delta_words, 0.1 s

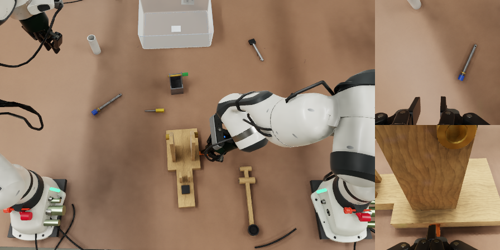R 53 1123 408, -64 77 -5, -7 1 100, 0. L -458 822 667, 1 100 0, 91 0 -42, 30. Camera 1154, -1 91 42, 100 1 0

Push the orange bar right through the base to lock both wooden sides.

R right 6 down 6 away 3 tipright 2 L right 0 close 1
